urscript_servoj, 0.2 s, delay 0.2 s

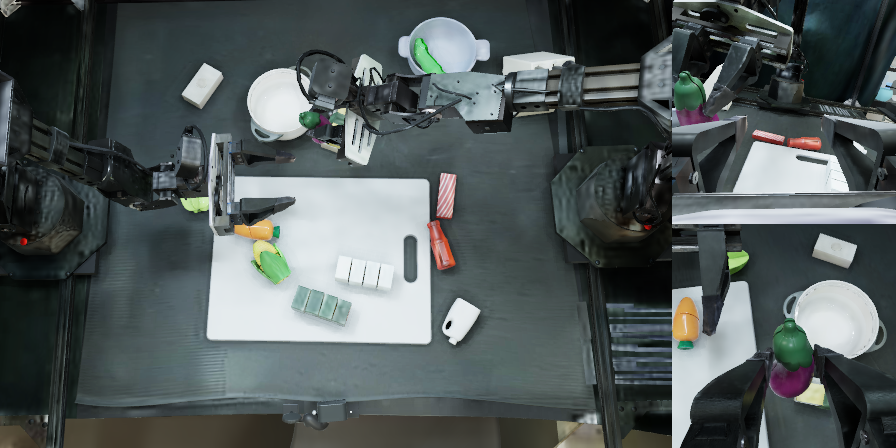R joints -13 3 26 -2 12 -1, 106 19 153, 17 73 -66, 98 -18 4, 29. L joints 1 10 64 -1 -79 -9, 14 58 162, 3 -100 8, -98 -2 17, 60. Camera -281 -12 1048, 25 0 -97, -2 -100 -1
servoj([-0.2265, 0.0462, 0.4564, -0.0316, 0.2059, -0.0127]) # right
rq_move(132) # right
servoj([0.0211, 0.1750, 1.1234, -0.0143, -1.3798, -0.1626]) # left
rq_move(3) # left

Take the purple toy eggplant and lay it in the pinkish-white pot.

servoj([-0.2889, 0.2914, 0.0164, 0.0040, 0.7117, -0.0545]) # right
rq_move(188) # right
servoj([0.0164, 0.1716, 1.1306, -0.0184, -1.3792, -0.1620]) # left
rq_move(0) # left
